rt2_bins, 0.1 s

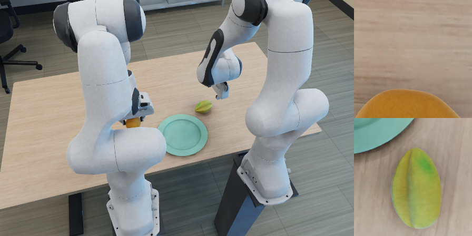R 435 -219 135, -1 0 -100, 99 14 -1, 76. L 381 189 102, -2 -1 -100, -1 -100 1, 68. Camera -409 204 1072, 60 -17 -78, -27 -96 1

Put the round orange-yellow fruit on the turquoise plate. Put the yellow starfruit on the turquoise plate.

0 128 133 120 128 128 131 0 128 128 128 128 128 128 42
